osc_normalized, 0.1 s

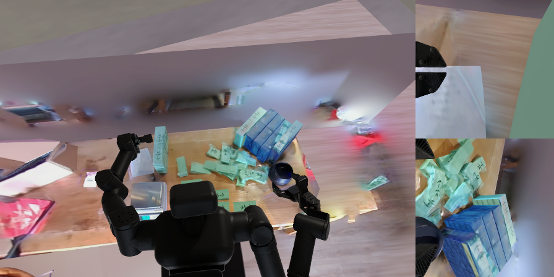R 268 -440 285, 77 30 -56, 36 -93 0, 108. L 585 369 51, 19 5 -98, -96 -21 -19, 9. Camera -121 -45 1503, 46 -3 -89, -7 -100 -1

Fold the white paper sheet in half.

[0.000, 0.000, 0.000, 0.000, 0.000, 0.000, -1.00, -0.033, -0.012, 0.054, 0.000, 0.000, 0.000, 1.00]
